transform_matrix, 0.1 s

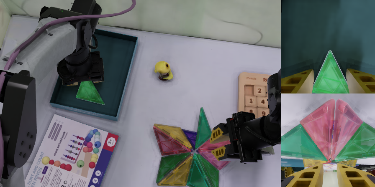R 235 -145 71, -11 58 -81, -98 -20 -1, 16. L 377 171 20, -1 0 -100, 24 -97 -1, 39. Camera 56 -2 817, 35 4 -94, 11 -99 0
right matrix: 0.167 -0.979 -0.113 0.235 -0.792 -0.202 0.577 -0.145 -0.588 -0.007 -0.809 0.071; gripper: 0.016
left matrix: 0.970 0.243 -0.014 0.377 0.243 -0.970 0.002 0.171 -0.013 -0.006 -1.000 0.020; gripper: 0.039

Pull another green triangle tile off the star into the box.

right matrix: 0.153 -0.982 -0.112 0.233 -0.794 -0.189 0.578 -0.144 -0.589 0.000 -0.808 0.057; gripper: 0.017
left matrix: 0.974 0.227 0.000 0.379 0.227 -0.974 -0.023 0.165 -0.005 0.022 -1.000 0.052; gripper: 0.030
